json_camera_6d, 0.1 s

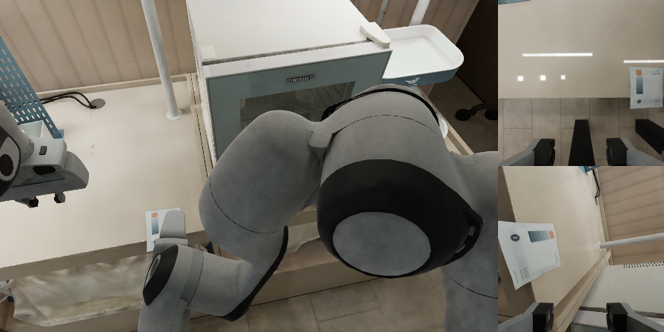R -169 163 787, -9 -46 88, 11 -89 -45, 40. L -419 70 688, 0 62 78, 98 -16 13, 39. Camera 833, 0 -62 -78
{"right": {"position": [-0.169, 0.163, 0.787], "rotation": [-0.990, -0.052, -0.131, 0.106, -0.885, -0.453], "gripper": 0.040}, "left": {"position": [-0.419, 0.070, 0.688], "rotation": [-0.207, -0.766, 0.609, 0.978, -0.160, 0.132], "gripper": 0.039}}

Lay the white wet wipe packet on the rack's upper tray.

{"right": {"position": [-0.186, 0.196, 0.814], "rotation": [-0.991, 0.030, -0.128, 0.051, -0.808, -0.587], "gripper": 0.041}, "left": {"position": [-0.419, 0.070, 0.689], "rotation": [-0.207, -0.766, 0.609, 0.978, -0.160, 0.132], "gripper": 0.040}}
